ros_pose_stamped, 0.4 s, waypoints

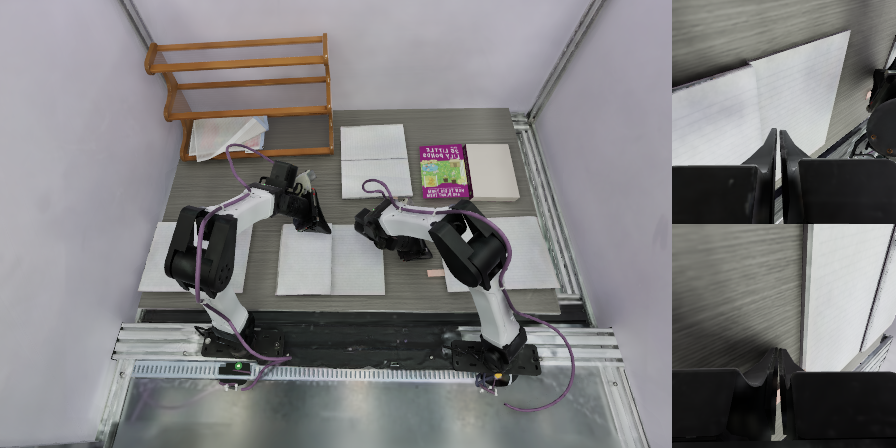R 263 -161 13, 31 -64 -70, 4 -73 68, 0. L 307 116 61, 21 -62 -75, 5 -76 65, 0. Camera -154 23 949, 47 7 -88, 6 -100 -5
right_pose: {position: {x: 0.2626, y: -0.1612, z: 0.0135}, orientation: {x: 0.920, y: 0.077, z: 0.139, w: 0.359}}
right_gripper: {position: 0.0000}
left_pose: {position: {x: 0.3069, y: 0.1157, z: 0.0613}, orientation: {x: 0.934, y: 0.059, z: 0.091, w: 0.340}}
left_gripper: {position: 0.0000}

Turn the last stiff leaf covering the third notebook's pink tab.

right_pose: {position: {x: 0.2624, y: -0.1777, z: 0.0009}, orientation: {x: 0.913, y: 0.083, z: 0.136, w: 0.376}}
left_pose: {position: {x: 0.3071, y: 0.1155, z: 0.0616}, orientation: {x: 0.934, y: 0.059, z: 0.092, w: 0.341}}
